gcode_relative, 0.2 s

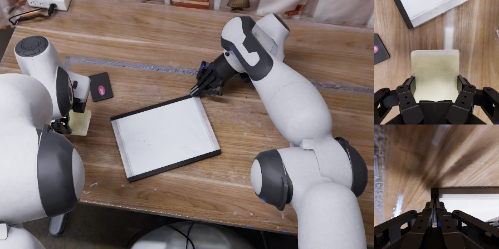R 678 68 33, -33 65 -69, -89 -45 0, 1. L 502 400 99, -1 0 -100, -100 -3 1, 62. Camera 20 7 1131, 44 6 -90, 13 -99 0

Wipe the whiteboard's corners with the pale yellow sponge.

T1 G91 G1 X0.0 Y0.0 Z0.0 A0.0 B0.0 C0.0 S0.3
T2 G91 G1 X-9.0 Y-48.8 Z-0.4 A-0.1 B0.0 C7.5 S22.2
